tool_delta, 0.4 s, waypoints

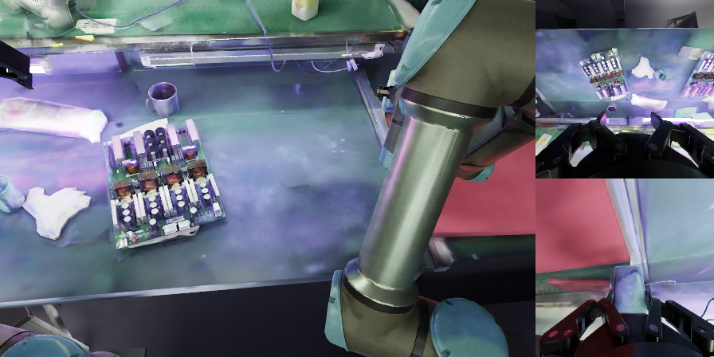R 373 689 817, 18 58 80, -98 1 21, 61. L -398 363 443, -2 87 50, -100 1 -7, 88. Camera 801, 1 80 60, 100 -1 0

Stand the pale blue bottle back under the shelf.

R455521613469499479459
